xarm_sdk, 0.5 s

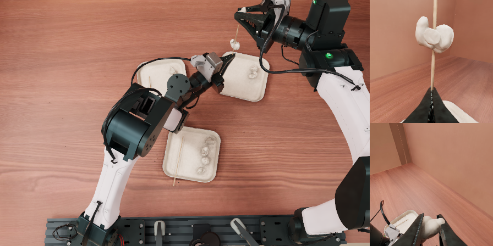R 454 -91 312, 55 81 -22, 82 -57 -6, 16. L 456 -92 126, 58 -80 15, -81 -59 1, 1. Camera 19 28 894, 31 1 -95, -2 -100 -2
right.set_servo_cartesian([453.8, -91.4, 312.3, -165.6, -77.1, 41.2])
right.set_gripper_position(146)
left.set_servo_cartesian([455.7, -91.5, 125.9, 5.7, -81.4, 120.3])
left.set_gripper_position(11)

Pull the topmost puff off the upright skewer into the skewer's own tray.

right.set_servo_cartesian([426.4, -137.5, 284.3, -175.9, -72.3, 51.5])
right.set_gripper_position(128)
left.set_servo_cartesian([455.3, -91.9, 125.8, 5.5, -81.4, 120.3])
left.set_gripper_position(0)
